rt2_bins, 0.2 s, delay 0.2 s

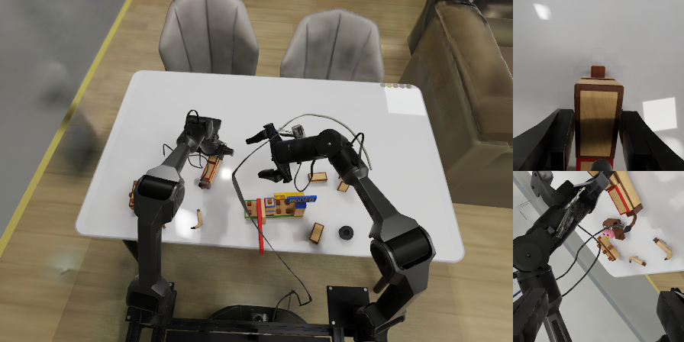R 346 41 270, 16 80 -58, -64 -37 -67, 79. L 484 201 58, 22 -5 -97, -22 -98 0, 31. Camera -101 13 960, 51 4 -86, 7 -100 0

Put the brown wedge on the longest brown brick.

0 128 128 128 128 128 128 44 125 129 121 128 132 128 255
